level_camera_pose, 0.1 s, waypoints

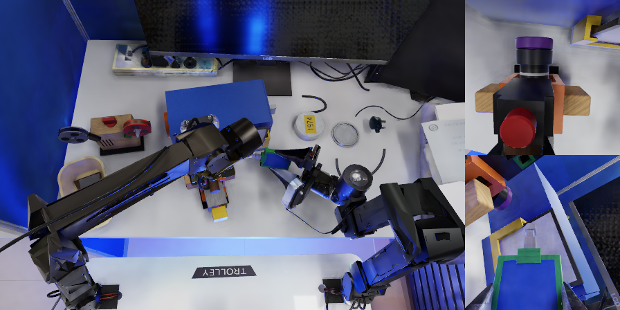R 125 753 284, -87 9 49, 19 -85 49, 48. L -32 712 248, -7 97 25, 97 0 26, 22. Camera 856, 2 93 37, 100 -3 0
R531688321413509549519415549048 L492678312493597525597500526022

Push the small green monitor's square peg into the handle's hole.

R526685321409503540511406534004 L492678312494597525597500525000
